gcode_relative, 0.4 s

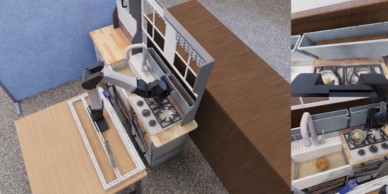R 382 -105 86, 76 11 -65, 0 -99 -17, 26. Camera -66 -733 1209, 27 50 -83, 88 -47 0

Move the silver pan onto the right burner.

G91 G1 X-1.1 Y-0.2 Z-0.8 A0.0 B0.1 C0.2 S27.6
